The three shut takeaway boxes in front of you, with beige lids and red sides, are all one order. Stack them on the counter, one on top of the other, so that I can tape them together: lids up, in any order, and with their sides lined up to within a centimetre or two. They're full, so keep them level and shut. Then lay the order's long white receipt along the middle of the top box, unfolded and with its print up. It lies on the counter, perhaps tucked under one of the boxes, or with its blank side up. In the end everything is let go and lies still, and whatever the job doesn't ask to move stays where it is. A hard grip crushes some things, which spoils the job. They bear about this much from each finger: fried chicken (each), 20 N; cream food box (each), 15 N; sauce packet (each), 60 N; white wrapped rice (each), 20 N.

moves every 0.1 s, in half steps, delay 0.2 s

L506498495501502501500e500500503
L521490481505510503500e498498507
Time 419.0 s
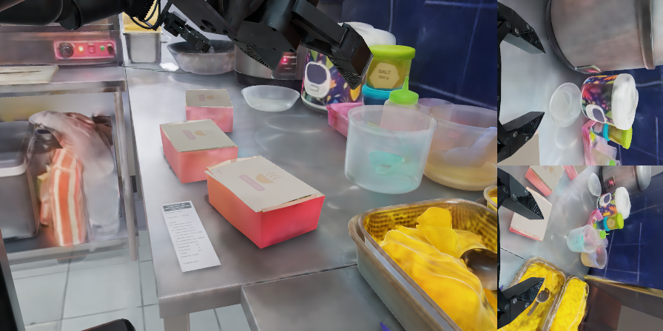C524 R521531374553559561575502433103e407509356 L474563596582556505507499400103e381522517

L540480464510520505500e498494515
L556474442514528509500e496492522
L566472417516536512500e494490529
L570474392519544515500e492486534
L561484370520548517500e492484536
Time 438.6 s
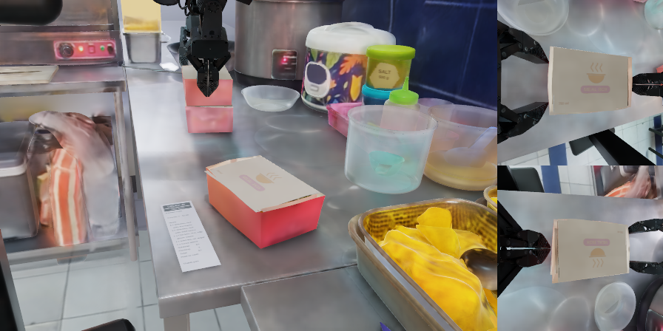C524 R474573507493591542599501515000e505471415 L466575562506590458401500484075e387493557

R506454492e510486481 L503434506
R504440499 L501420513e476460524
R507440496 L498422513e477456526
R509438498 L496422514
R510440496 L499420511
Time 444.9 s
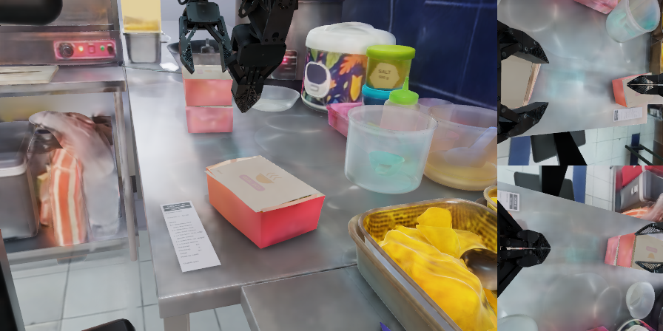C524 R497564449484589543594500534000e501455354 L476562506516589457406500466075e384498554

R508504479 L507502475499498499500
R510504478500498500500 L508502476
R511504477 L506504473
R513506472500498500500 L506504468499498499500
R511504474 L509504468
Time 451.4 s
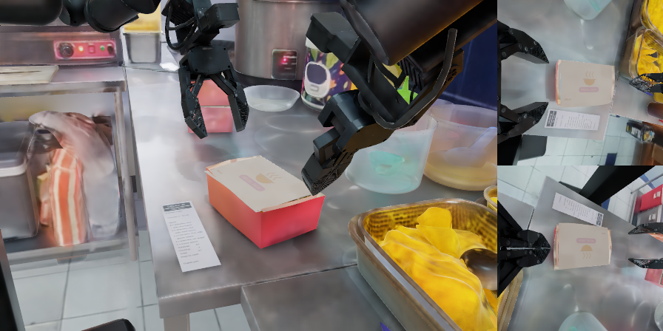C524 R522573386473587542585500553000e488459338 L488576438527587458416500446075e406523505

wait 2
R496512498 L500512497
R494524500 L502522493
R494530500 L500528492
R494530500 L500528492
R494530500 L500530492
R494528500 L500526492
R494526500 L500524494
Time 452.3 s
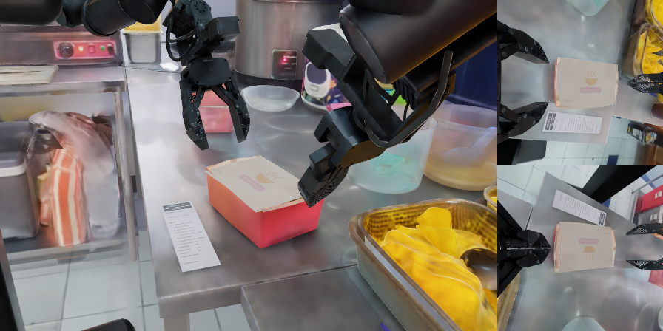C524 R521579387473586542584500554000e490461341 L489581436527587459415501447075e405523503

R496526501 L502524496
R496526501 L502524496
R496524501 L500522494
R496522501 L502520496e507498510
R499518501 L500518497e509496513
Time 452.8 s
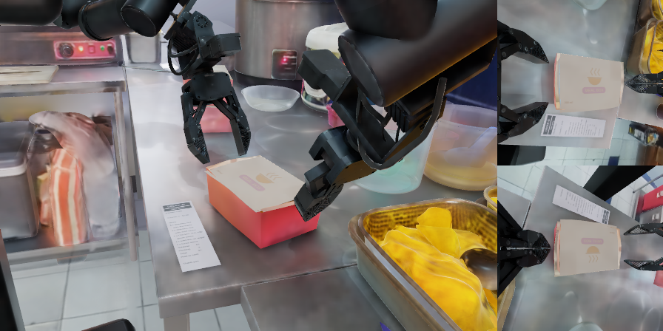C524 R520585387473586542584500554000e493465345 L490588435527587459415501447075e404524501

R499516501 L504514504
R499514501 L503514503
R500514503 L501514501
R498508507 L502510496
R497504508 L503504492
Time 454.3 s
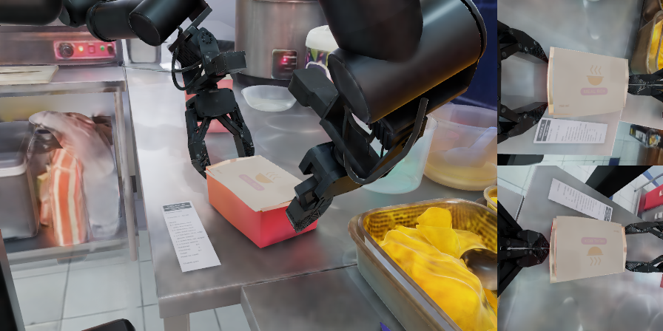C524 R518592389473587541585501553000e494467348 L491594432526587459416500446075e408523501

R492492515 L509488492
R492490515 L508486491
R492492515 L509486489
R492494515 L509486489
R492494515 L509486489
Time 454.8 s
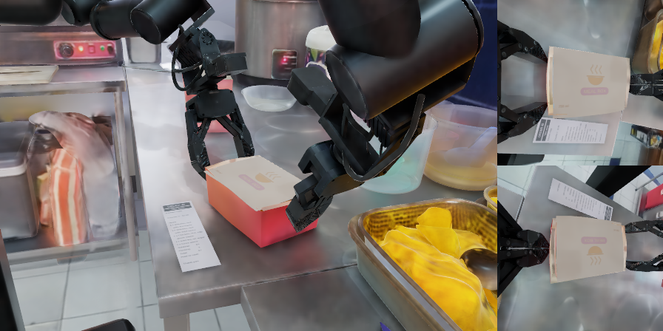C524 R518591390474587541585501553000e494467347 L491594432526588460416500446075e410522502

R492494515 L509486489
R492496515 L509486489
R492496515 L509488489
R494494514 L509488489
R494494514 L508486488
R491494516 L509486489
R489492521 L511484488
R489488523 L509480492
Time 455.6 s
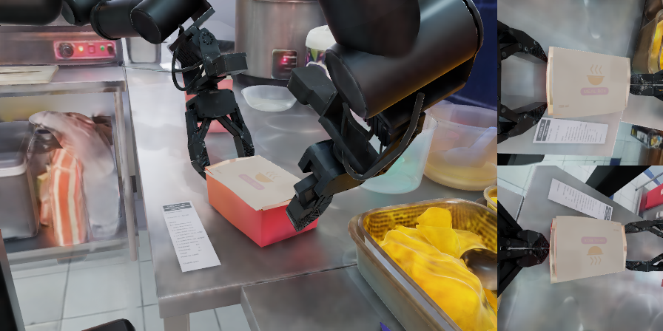C524 R518591390474588541585501553000e494466347 L491594432526588460416500446075e410522502

R487486528 L507476496495502497500
R486480529 L508470500495502497500
R485476532504500502500 L508468503496504496500e511492528
R485472537 L508464509496504496500e511492533
R485470543507500502500 L509462516497504494500
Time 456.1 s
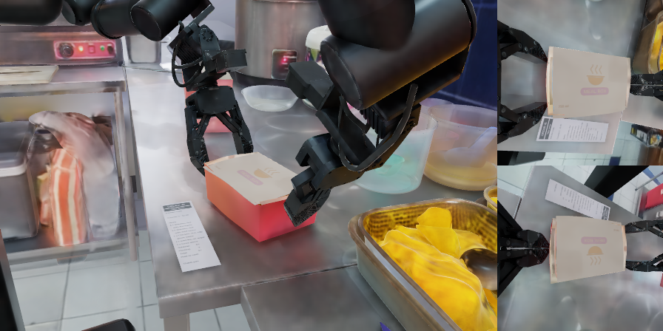C524 R517589391475588540586501552000e492464345 L490592433525588459416498446075e410522505

R483464547507500502500 L508458517497504494500
R482462546 L505454517497504497500
R482456551 L504452523497504497500
R481454554506500500500 L506448527496504496500
R481450557 L504448529496504496500
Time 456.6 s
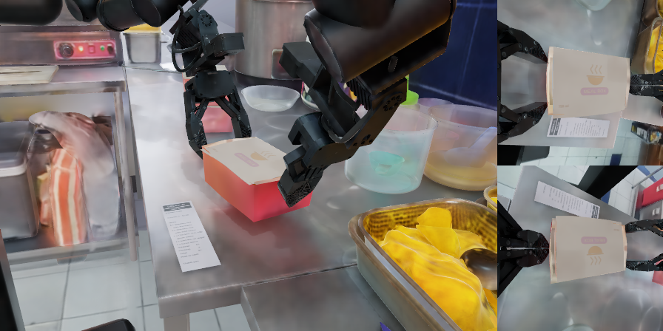C524 R515583397475588541587501550000e489460340 L489586440524588459415499448075e411520513

R481450557506500500500 L504448529497506494500
R480450558506500500500 L504448531497506494500
R480448558507500502500 L503446530497506497500
R480448558507500502500 L503448530497504497500
R481450557506500500500 L503448530497504494500
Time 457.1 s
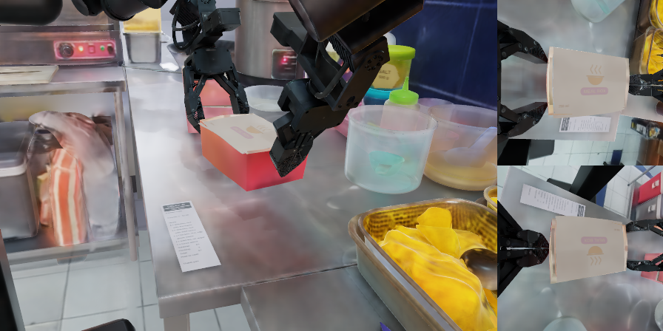C524 R511573406476588541588501547000e485456336 L487576450522588458413498451075e410517523

R478452557506500500500 L500450530497506494500
R478454557507500502500 L501452528497506497500
R479456554507500502500 L501458526497506497500
R479460551 L500460524499506496500
R479464548506498500500 L500464521497506497500
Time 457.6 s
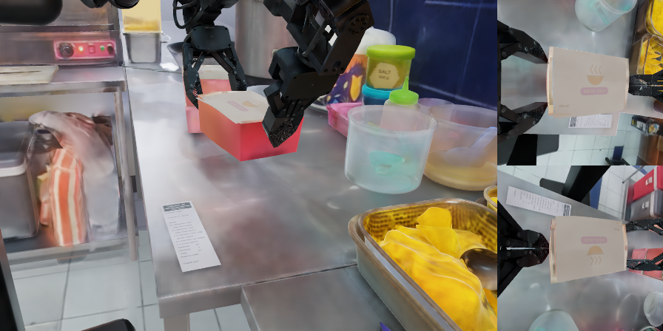C524 R509566415478588542590501544000e483455334 L486568459522588457412499453075e409513531

R481468544 L502468517496504496500
R482470543506500500500 L502470514497504494500
R481472541 L499472514497506497500
R479472543 L499472514497506497500
R481472544504498502500 L501472516497506497500
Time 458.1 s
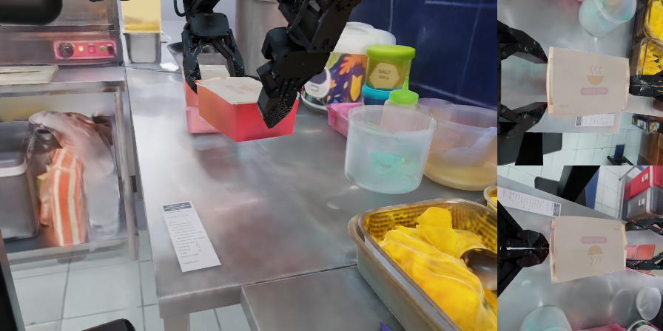C524 R507560422479588543591501542000e483454334 L485563466521588457411499454075e407509537

R479474543 L499472514497506497500
R481474541506498500500 L499474514496506496500
R479474543 L499474514496506496500
R478476541504498502500 L498476515497506497500
R479476543 L496478514497506497500
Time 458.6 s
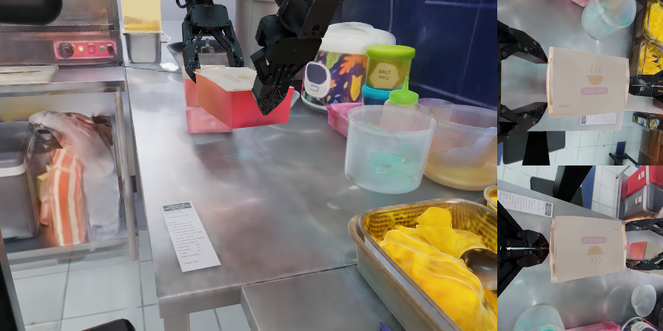C524 R505557428480588544592501540000e485453335 L484560473520587456410499456075e405506543

R479476543506498500500 L498478515499506496500
R479476543 L498478515497506497500
R476478543504498502500 L496478514497506497500
R478478544 L498478515497506497500
R478478544504498502500 L496480514497506497500
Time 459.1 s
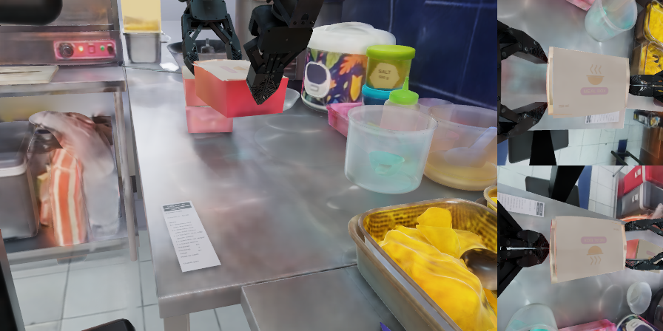C524 R503554434481588544592501538000e488452338 L483557480520587456409499458075e402502547

R478480544 L496480514497506497500
R476480543506498500500 L496482514497506497500
R476480543 L495482515497506497500
R474480542 L494484514496506498500
R475482544504498502500 L494486514496506498500
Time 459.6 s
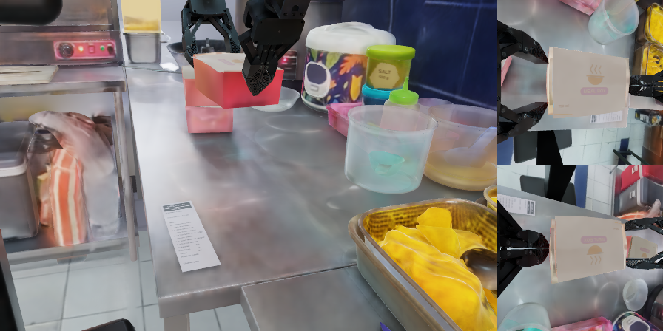C524 R501552442483588545594500535000e493451343 L482555488519588456408500460075e397498552

R475484544 L494488514497506497500
R475484544 L494488514499506499500
R474484542504498502500 L494488514497508500500
R475484544 L494490514496508498500
R476486545506498500500 L494490514496506498500
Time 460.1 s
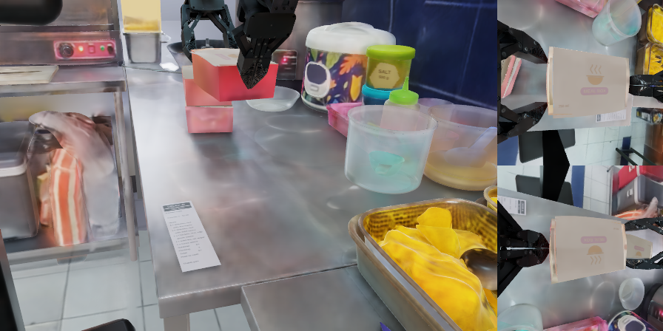C524 R499551448483588545594501534000e497450348 L480554494518588455408500462075e394495555

R475486544506498500500 L492492515496506498500
R475486544 L494492514496506498500
R475486544504498502500 L492492515497506500500
R476486545 L494492514497506500500
R479486546506498500500 L494490514497506497500
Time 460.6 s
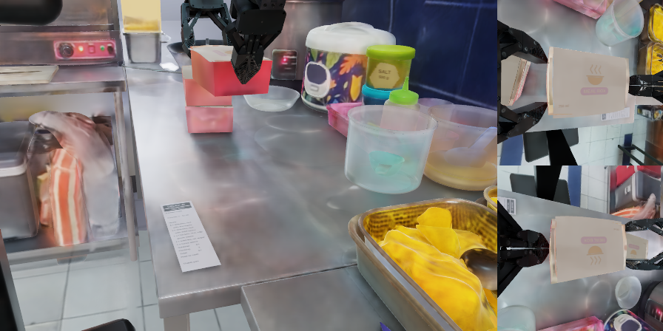C524 R496551455485588545595500532000e501450354 L479554501517587455407500464075e389492558

R481486536507498502500 L496490504497506497500
R480488534505498503500e513490526 L496492504496506498500
R481488541e517490534 L495492510496506498500
R482486546506498500500 L494492514497506500500
R479486546 L494492514497506500500
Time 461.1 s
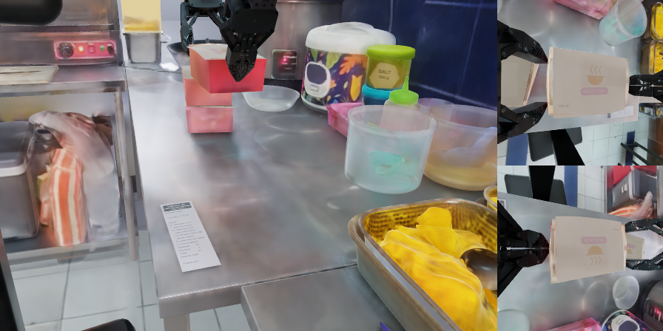C524 R493551461485588545595501530000e504450360 L477554508516587454406500467075e386489560

R479486546506500500500 L495492512496506498500
R482486546 L495492512496506498500
R481486544504500502500 L495494512496506498500
R484486536 L496494504496504498500
R484486539 L496492504
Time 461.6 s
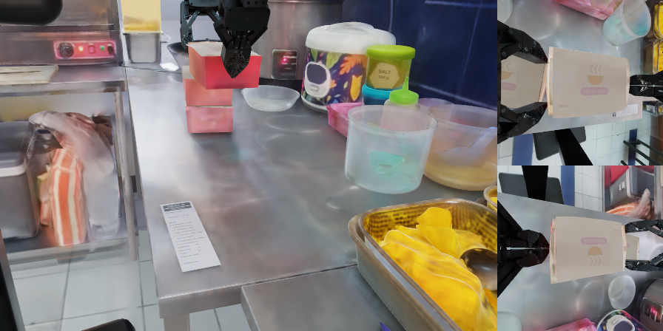C524 R491551468486588546596501528000e507450367 L476554515515588454405500469075e384486561

R484488542 L495492507496506498500
R482486546506500500500 L495492512496506498500
R482486546 L495492512496506498500
R482486546 L495492512496506498500
R482486546506500500500 L495492512496506498500
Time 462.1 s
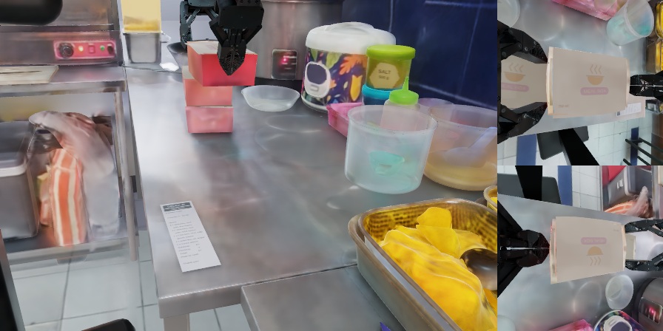C524 R488551474487588546596501526000e509450374 L475554521514588454404500471075e382484562

R483486547 L495492512494504500500
R486486539 L496494504
R486486539506500500500 L497494503496504498500
R484486542 L495492507496506498500
R482486546506502500500 L495492512496506498500
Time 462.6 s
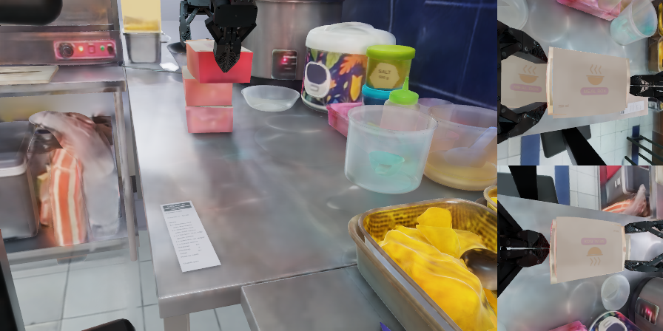C524 R486551480488588546597500525000e511451381 L473554528513588454404500472075e380482563

R483486547 L497492511496506498500
R485486549 L497492511496506498500
R486484547506500500500 L498492513496506498500
R486484547506502500500 L498490513496506498500
R489484539506502500500 L500490503
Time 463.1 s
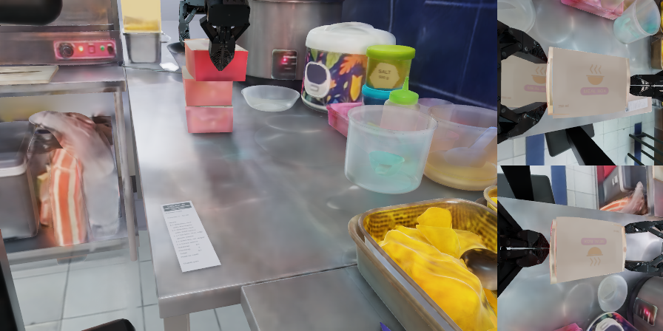C524 R483551487488588546597501523000e512453388 L472555536512588453403500475075e379480564

R489484539506500500500 L500492503
R488486543506502500500 L498492507496504498500
R485484549506502500500 L498492513496506498500
R485484549506502500500 L498492513496506498500
R487484549507502499500 L498492513496506498500
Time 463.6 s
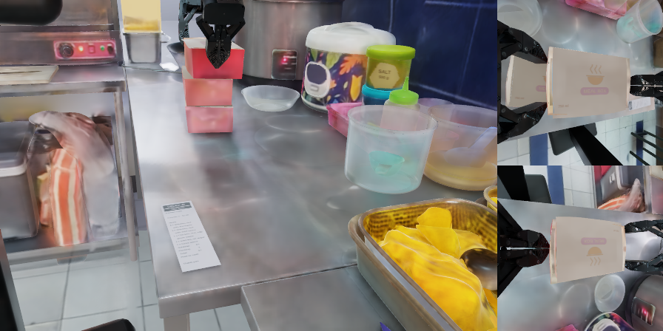C524 R481552492489588546598501521000e512454394 L470555541511588453403500477075e379480564

R489484548507500499500 L499492511496506498500
R488484546506502500500 L501492510496504498500
R492484539506502500500 L503492503
R491484538506500500500 L501492501496504498500
R491484538506500500500 L501492501497506497500
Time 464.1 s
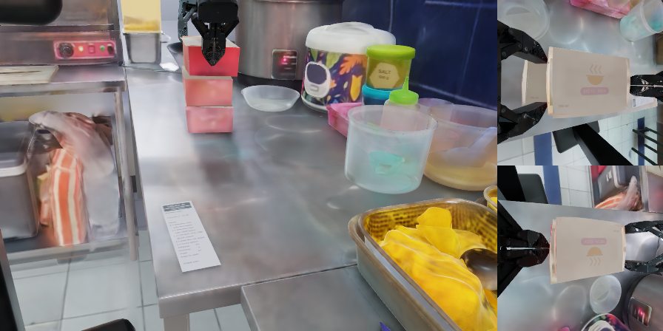C524 R478552499491588546598501519000e511455402 L469555548509588453402499479075e380479564

R491486538506502500500 L504492502497506497500
R492486536506502500500 L504492499496504498500
R494484535507502499500 L503492497495504497500
R494482532507502499500 L504492496495504497500
R494484532506500500500 L503494495496504498500
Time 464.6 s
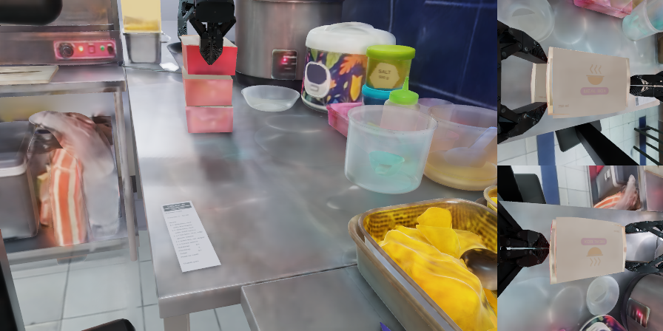C524 R477552503491588546598501518000e511456405 L468555552509588453402499480075e381479564

R495484531 L505494493
R494484529 L505492493496504498500
R496484528506502500500 L505492490496504498500
R496484528506502500500 L505494490497504497500
R494484527506502500500 L505494490496506496500
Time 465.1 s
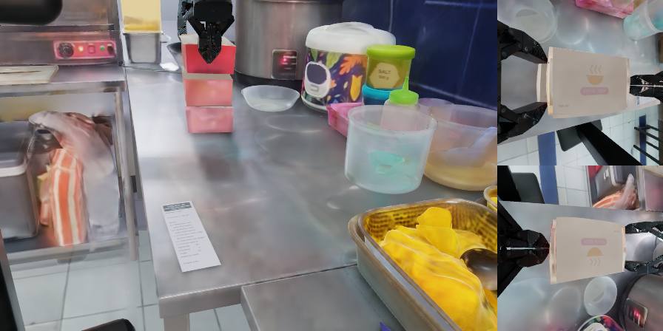C524 R476552506491588547599500517000e510456409 L467555555508588453402499481075e381480564

R494482529506500500500 L505494490495506497500
R497482530506500500500 L505494490
R498484528507502499500 L505492490
R497484527507502499500 L505492490
R496484528506502500500 L505492490
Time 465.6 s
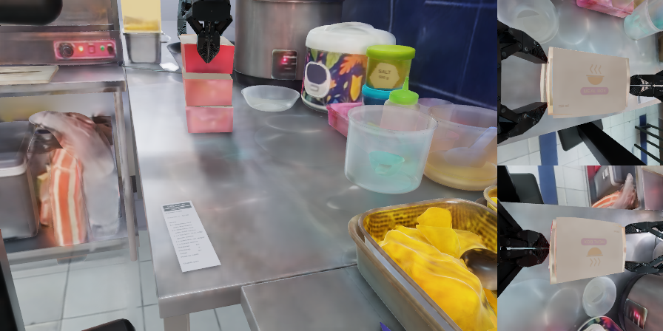C524 R475552508492588546599501517000e509457410 L467555557508588452402499482075e382480564

R497482530506502500500 L505494490
R497482530506500500500 L505492490
R497484524506500500500 L506492486
R497482521506500500500 L507492483497504497500
R499482520506500500500 L508492482497504497500
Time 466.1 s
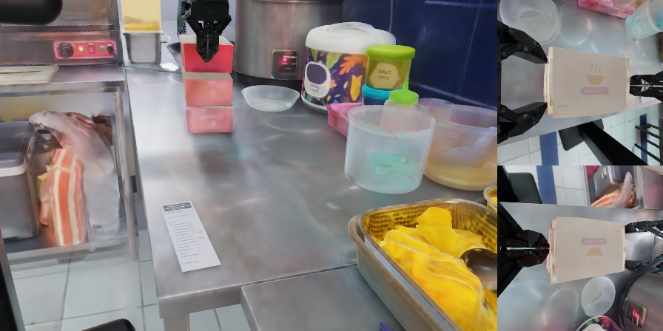C524 R474552510492588547599501516000e509457412 L466555559508588452402499482075e382480564

R499482520506500500500 L508492482496504498500
R500482521507500499500 L507492483496504498500
R500482521507500499500 L507494483496504498500
R499482520506500500500 L507494483
R499482520506502500500 L505494482
R499482520506502500500 L505494482
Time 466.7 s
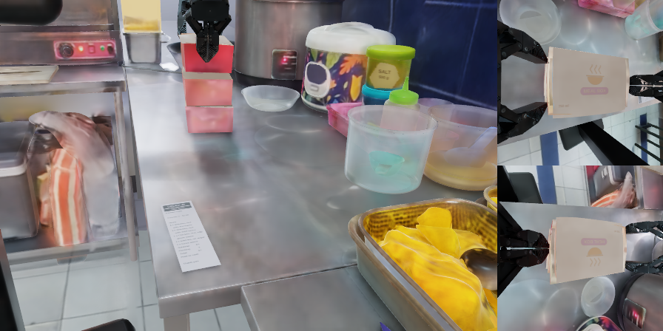C524 R474552510492588546599501516000e509457412 L467555559508588452402499482075e382480564

R499484520507500499500 L507494483
R499484520507500499500 L507494483
R499484520506500500500 L505496482
R499484520507500502500 L505496482
R499484520507500502500 L505494482
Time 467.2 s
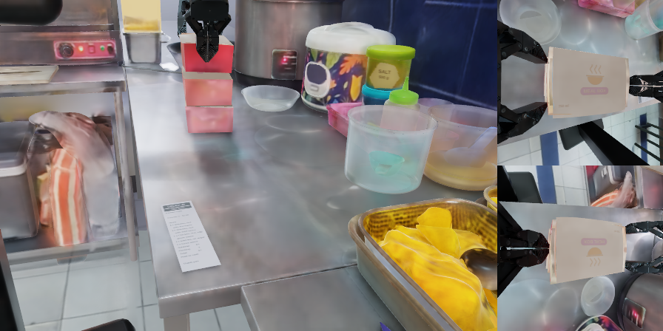C524 R474552510492588547599500516000e509457412 L467555559507588452402499482075e383480564

R499484520506500500500 L505494482
R499482520 L505494482
R499482520 L505494482
R499492520506502500500 L508504482497506497500
R499502520506504500500 L512514484497506497500
R499504520506504500500 L511514482496506498500
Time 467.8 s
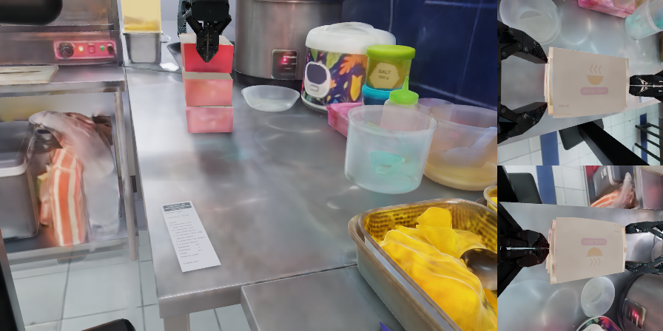C524 R474552510492588547599501516000e509458412 L467555559507588453401499483075e383480564

R499498520506502500500 L508508482495504497500
R500492518507500499500 L507500483495504497500
R501490516507500499500 L505498485
R501492510 L503498489
R503496506 L500498492496502498500
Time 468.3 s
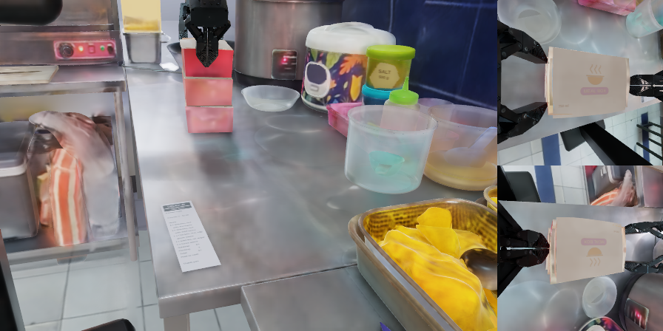C524 R474555510492588547599501515000e509459412 L467558560507588452401500484075e385482563

R503498500503498500500 L500500497497500500500
R505502493 L497500503
R506496486e506508476 L496496514
R507494475e506506468 L494492524
R502494482 L499492520
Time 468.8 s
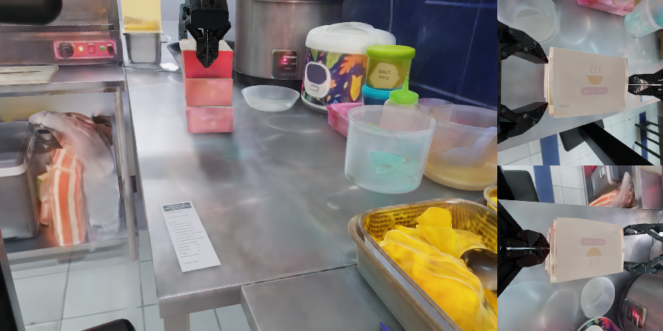C524 R475555510492587549599500516000e509460410 L467559560507587451401500485075e385482563

R502496487 L501486516501496499500
R503494489 L499478517501494499500
R506494489 L497472524501492499500
R506494489 L496474522500492500500
R505492490 L497474521
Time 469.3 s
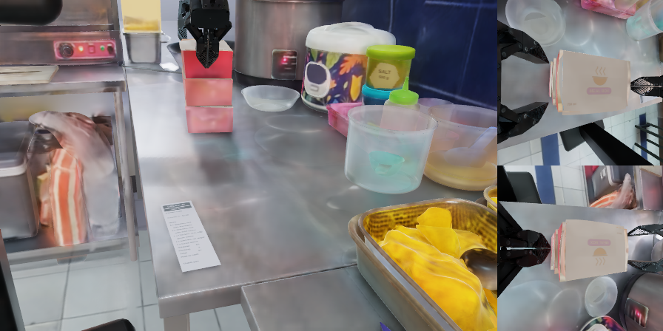C524 R475554505491587549599501516000e510460405 L466555565509587451402500481075e385481564

R506492489 L496474522501494501500
R505496493 L499480517e493480507
R505496493 L498480515501496499500
R505494490 L496478520501496499500
R505494488 L496474522501494499500
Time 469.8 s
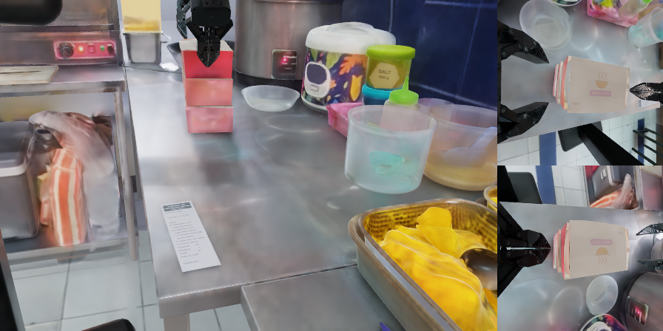C524 R475553503491587549599501516000e511460403 L465551569511587452403499477075e383477565

R505494488 L497474521501492499500
R505496488 L497474521503494500500
R505496490 L498476518501496501500
R505496493 L498478515500496500500
R505494493 L499480514
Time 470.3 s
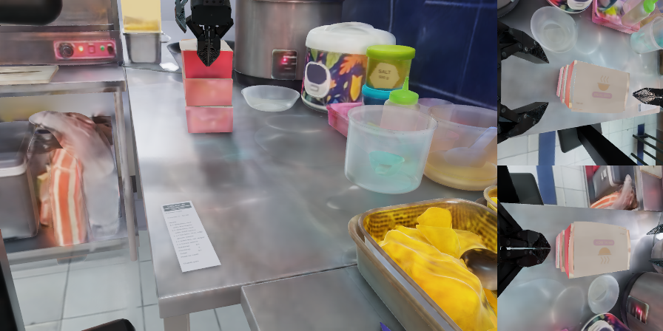C524 R476552500491587549599501516000e511459400 L464546574513588454404499472075e381474566

R505496493 L498482515501494499500
R505496493 L498484515
R505496493 L498484513
R505496493 L498486510500498500500
R503496495 L499486511500496500500
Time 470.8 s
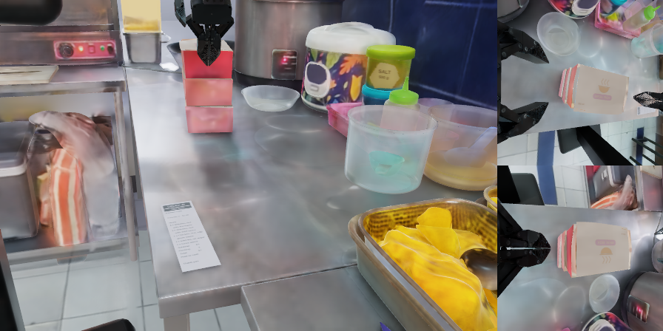C524 R476552499492587549599501516000e511458398 L464543576515588454405500469075e380473567

R502498496 L498488510
R503498497 L498488510
R504498496 L498488510500498500500e496484504
R504496496 L500488508e496482504
R502496496 L498488510503498500500
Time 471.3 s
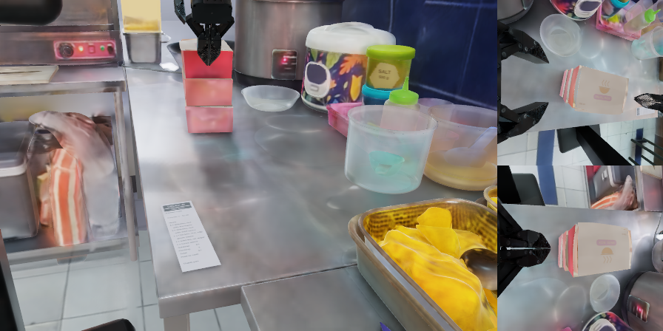C524 R476551498492587549599501516000e511458397 L464541578515588454405500467075e380472567

R502498496 L501486510
R504498496 L498488507501496499500
R504498496 L498490507
R503496497 L497490508
R502498496 L498490507
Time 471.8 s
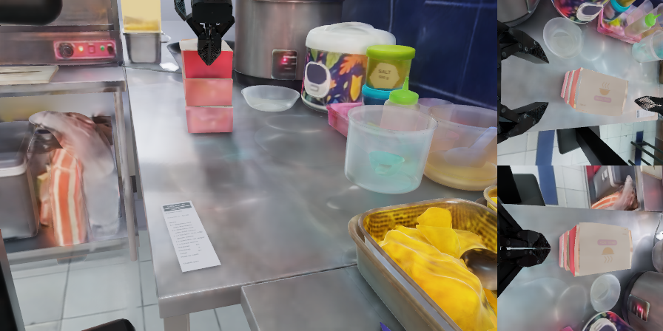C524 R477551497492587549599501516000e511458396 L463539580517588456406500465075e379469567

R504498496 L498490507500498500500
R503498497 L500490506
L500492503
L500494503
L500496503
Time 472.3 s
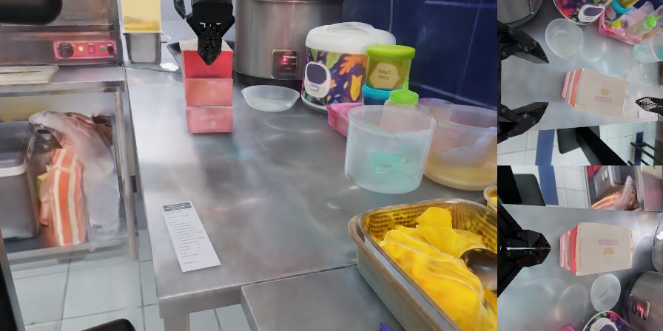C524 R477551496492587549599501516000e511458396 L463538581517588456407500465075e379469568

L500496500
L500496500
L500496500
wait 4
R499504490500500500540
R497510479500498500540
R496514471501498501540
R493516471501498501540
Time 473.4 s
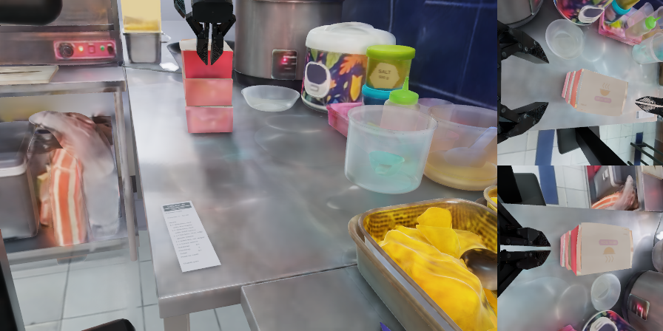C524 R477551495492587549599500516016e511458394 L463538581517588456407500464075e379469568

R493518471501498501538
R489516472500498503528
R490516471499498501514
R494510481500498500505
R493512480
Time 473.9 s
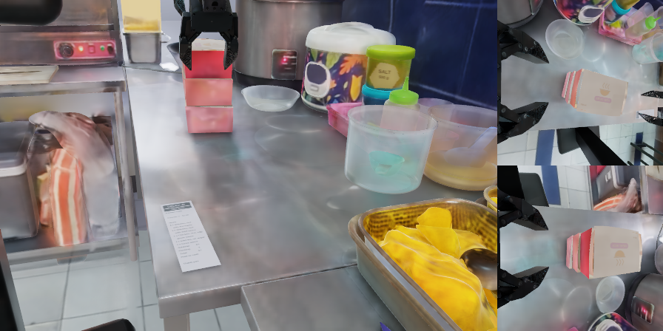C524 R477554488491586550598500518073e511459388 L463538581517588456407500464075e379469568

R493514477
R490516471500498503500
R492514473
R493516471
R492516473501498501500
